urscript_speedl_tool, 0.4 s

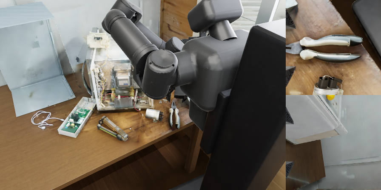R 207 572 1180, -56 36 75, 83 18 53, 60. L 171 764 889, 2 98 18, -100 0 8, 62. Camera 870, 0 63 77, 100 0 0

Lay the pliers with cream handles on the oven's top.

speedl(in_tool([0.000, 0.000, 0.000, 0.00, 0.00, 0.00]), a=5) # right
rq_move(112) # right
speedl(in_tool([0.002, 0.002, 0.003, 0.00, -0.01, 0.01]), a=5) # left
rq_move(107) # left
